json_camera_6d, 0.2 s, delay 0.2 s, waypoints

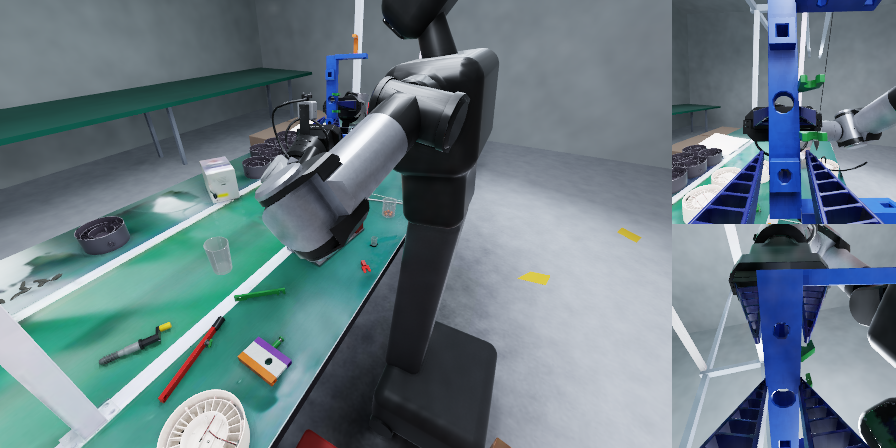R -8 -342 851, -34 32 -88, 94 13 -31, 28. L -16 -297 846, 30 -75 59, 94 13 -32, 40. Camera 644, 0 -83 -56
{"right": {"position": [-0.008, -0.342, 0.851], "rotation": [-0.014, 0.937, 0.348, 0.941, 0.130, -0.314], "gripper": 0.028}, "left": {"position": [-0.016, -0.297, 0.846], "rotation": [-0.165, -0.649, -0.743, 0.940, 0.126, -0.319], "gripper": 0.040}}

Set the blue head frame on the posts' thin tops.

{"right": {"position": [-0.008, -0.342, 0.851], "rotation": [-0.014, 0.937, 0.349, 0.943, 0.128, -0.306], "gripper": 0.000}, "left": {"position": [-0.011, -0.307, 0.855], "rotation": [-0.163, -0.648, -0.744, 0.939, 0.129, -0.319], "gripper": 0.040}}
